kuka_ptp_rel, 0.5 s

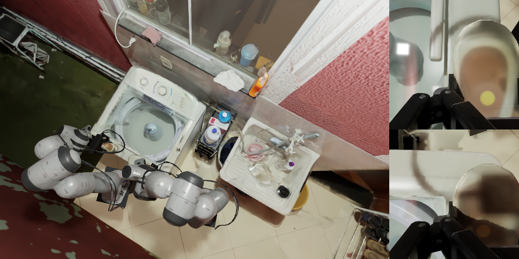R joints 51 11 25 -147 -14 140 17, 96 56 365, 1 -28 -96, -95 29 -10, 61. L joints 13 -1 29 -165 -29 136 -3, 211 412 367, -6 -51 -86, -95 29 -10, 58. Camera 162 -201 1899, 19 4 -98, 21 -98 0

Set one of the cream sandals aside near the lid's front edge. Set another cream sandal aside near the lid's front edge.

R: PTP_REL {A1 -0.05, A2 -0.86, A3 0.32, A4 0.16, A5 0.73, A6 -0.71, A7 -0.46}
R: GRIP(87.6)
L: PTP_REL {A1 0.41, A2 -0.78, A3 0.31, A4 0.47, A5 1.74, A6 -1.33, A7 -1.19}
L: GRIP(87.5)
